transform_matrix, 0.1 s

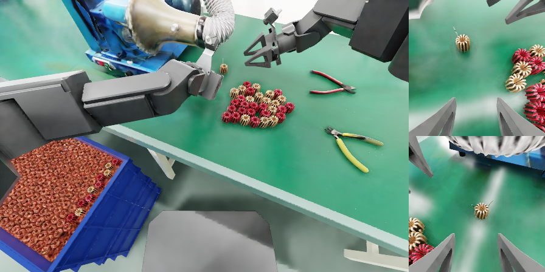R 709 -116 70, 6 86 -50, 100 -5 3, 48. L 607 3 57, 64 -43 -64, -56 -83 0, 47. Base. Camera 220 24 407, 50 0 -87, 1 -100 0
right matrix: -0.002 0.998 0.058 0.709 0.504 -0.049 0.863 -0.116 0.864 0.031 -0.503 0.070; gripper: 0.048
left matrix: 0.532 -0.557 0.638 0.607 -0.359 -0.831 -0.425 0.003 0.767 -0.003 -0.642 0.057; gripper: 0.047
base: 0.000 0.000 0.000

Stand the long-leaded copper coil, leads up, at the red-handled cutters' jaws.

right matrix: 0.002 0.997 0.071 0.713 0.461 -0.064 0.885 -0.103 0.888 0.031 -0.459 0.067
left gripper: 0.048
